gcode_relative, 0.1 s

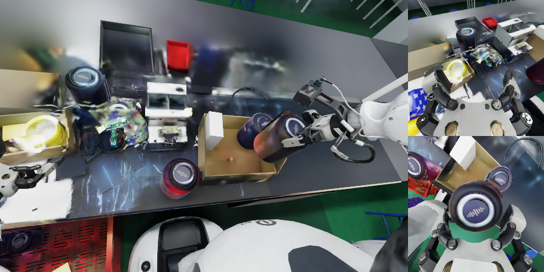R 347 -196 314, 32 24 -91, 59 -81 -1, 120. L 353 449 221, 89 -36 -29, -38 -93 0, 120. Camera 150 205 711, 40 -29 -87, -13 -96 27

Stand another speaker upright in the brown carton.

T1 G91 G1 X-0.9 Y-0.1 Z-4.3 A-0.3 B0.4 C-0.1 S79.0
